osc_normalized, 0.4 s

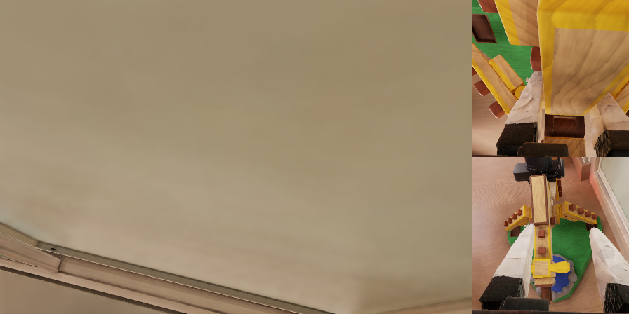R 242 41 316, 14 90 -42, 96 -23 -17, 46. L 238 256 135, -7 -22 -97, 98 -20 -2, 31. Camera 521 97 952, -45 -9 -89, -19 98 0

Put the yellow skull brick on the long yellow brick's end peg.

[0.000, 0.000, 0.000, 0.000, 0.000, 0.000, 0.09, 0.011, 0.003, -0.052, 0.003, -0.016, 0.002, 1.00]
